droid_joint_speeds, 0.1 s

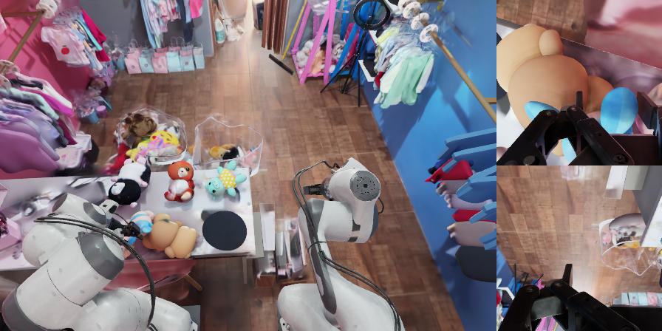R joints -4 -64 -8 -160 -4 126 -10, 345 -311 412, 48 0 -88, -1 100 0, 88. L joints -21 -8 58 -150 -15 126 30, 314 406 129, -7 -42 -90, -27 88 -39, 58. Camera -136 -31 1270, 57 -3 -82, -6 -100 0

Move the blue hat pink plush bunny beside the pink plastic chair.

[0.00, 0.00, 0.00, 0.00, 0.00, 0.00, 0.00, 0.00, 0.01, 0.00, 0.00, 0.00, 0.01, -0.01, -0.01, 0.38]
